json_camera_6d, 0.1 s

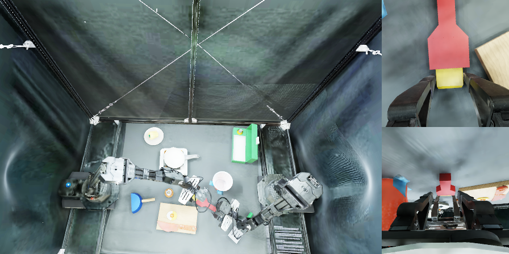R 126 420 1155, -65 -6 76, -53 75 -39, 44. L 24 378 1209, 36 61 70, -52 76 -39, 35. Camera 1263, 3 -43 -90
{"right": {"position": [0.126, 0.420, 1.155], "rotation": [0.544, 0.658, 0.520, -0.532, 0.750, -0.392], "gripper": 0.044}, "left": {"position": [0.024, 0.378, 1.209], "rotation": [0.773, 0.223, -0.594, -0.520, 0.759, -0.392], "gripper": 0.035}}

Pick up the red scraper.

{"right": {"position": [0.122, 0.423, 1.169], "rotation": [0.542, 0.658, 0.523, -0.534, 0.750, -0.390], "gripper": 0.044}, "left": {"position": [0.030, 0.371, 1.208], "rotation": [0.764, 0.218, -0.607, -0.518, 0.769, -0.375], "gripper": 0.000}}
